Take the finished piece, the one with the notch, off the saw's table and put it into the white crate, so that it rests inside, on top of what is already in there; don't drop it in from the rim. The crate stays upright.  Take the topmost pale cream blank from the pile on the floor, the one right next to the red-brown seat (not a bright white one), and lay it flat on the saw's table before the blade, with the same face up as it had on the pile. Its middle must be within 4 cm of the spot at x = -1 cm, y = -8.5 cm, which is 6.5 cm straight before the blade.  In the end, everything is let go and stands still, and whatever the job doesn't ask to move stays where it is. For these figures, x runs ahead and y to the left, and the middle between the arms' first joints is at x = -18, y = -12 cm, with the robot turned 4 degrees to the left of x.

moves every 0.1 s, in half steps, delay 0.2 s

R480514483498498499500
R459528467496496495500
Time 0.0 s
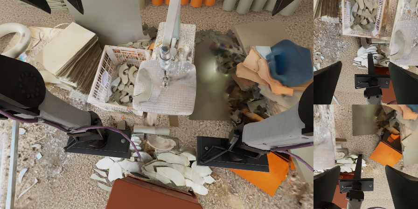C567 R577566336506588548600498490087 L438567348504588548600499492087

R447528460500496493500
R446520454503500490500
R449522453503502490500
R448528455501504491500
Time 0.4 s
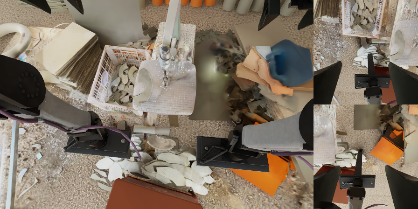C567 R570572331504590543600497496087 L438567348504588548600499492087

R451530457502506492500
R451532457502506492500
R453532458505506491500
R452532460505506491500
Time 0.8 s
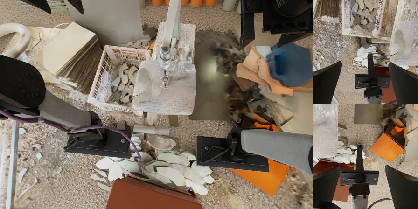C567 R559579323506591540600493501087 L438567348504588548600499492087

R452534463504508493500
R454534464506510494500
R454538464506510494500
R453538465508510495500
